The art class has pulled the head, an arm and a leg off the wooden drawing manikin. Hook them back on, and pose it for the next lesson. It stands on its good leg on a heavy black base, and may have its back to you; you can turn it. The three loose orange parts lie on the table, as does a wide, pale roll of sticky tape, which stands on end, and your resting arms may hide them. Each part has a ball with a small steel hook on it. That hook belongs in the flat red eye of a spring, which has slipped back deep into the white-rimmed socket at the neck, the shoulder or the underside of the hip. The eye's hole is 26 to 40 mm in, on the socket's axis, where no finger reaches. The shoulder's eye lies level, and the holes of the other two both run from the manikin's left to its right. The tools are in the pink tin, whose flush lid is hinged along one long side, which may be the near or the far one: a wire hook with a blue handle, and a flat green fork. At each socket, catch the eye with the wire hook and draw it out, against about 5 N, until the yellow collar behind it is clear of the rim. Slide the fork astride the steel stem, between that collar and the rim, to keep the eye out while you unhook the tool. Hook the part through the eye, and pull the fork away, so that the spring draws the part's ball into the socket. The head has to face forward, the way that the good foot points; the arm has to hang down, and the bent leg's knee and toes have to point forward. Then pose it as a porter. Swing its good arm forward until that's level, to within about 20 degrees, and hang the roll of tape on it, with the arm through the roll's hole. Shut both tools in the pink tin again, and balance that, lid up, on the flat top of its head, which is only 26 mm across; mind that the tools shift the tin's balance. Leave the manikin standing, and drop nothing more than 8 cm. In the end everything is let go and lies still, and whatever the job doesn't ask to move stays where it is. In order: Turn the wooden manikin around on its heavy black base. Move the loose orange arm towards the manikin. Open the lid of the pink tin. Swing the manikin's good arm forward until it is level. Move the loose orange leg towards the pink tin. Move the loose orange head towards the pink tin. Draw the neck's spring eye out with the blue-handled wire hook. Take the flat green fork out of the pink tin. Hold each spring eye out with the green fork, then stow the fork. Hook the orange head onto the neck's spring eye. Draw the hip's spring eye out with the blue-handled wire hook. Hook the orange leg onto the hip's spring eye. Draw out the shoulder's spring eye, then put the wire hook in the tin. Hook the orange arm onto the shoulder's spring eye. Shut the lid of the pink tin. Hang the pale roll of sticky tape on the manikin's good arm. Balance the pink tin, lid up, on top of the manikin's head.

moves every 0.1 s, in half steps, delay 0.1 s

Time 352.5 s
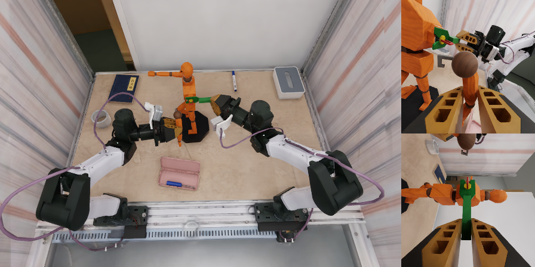C560 R505665377419500559500400499013 L481676354598505519520458412020

L507468487525512494490
L505470488523510494490
L505472488521510494490
L505472488521510494490
L505476490519508496490
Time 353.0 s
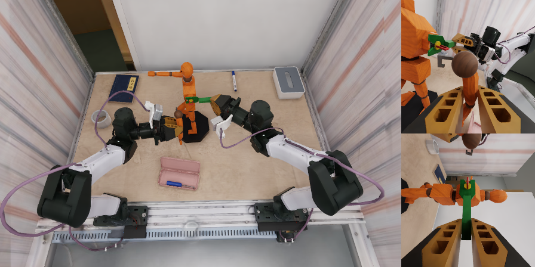C560 R505665377419500559500400499013 L482674354599503516516462409020

L505484494512506497490
L502492496506502499490
hold
hold
L500504500
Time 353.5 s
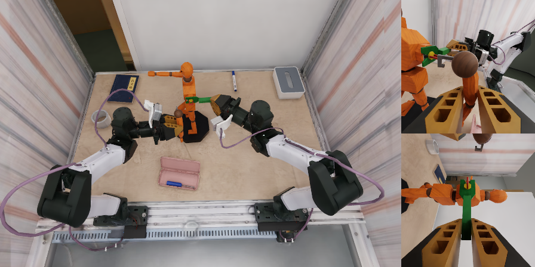C560 R505665377419500559500400499013 L482671353599500513512469406020

L500504502
L500504502
L500504502
L500504502
L500504502
L500504502
L500504502
L510500505504508498490
L519494510510518497490
L527488515515522495490
L525476513521524494490
L523474510523520494490
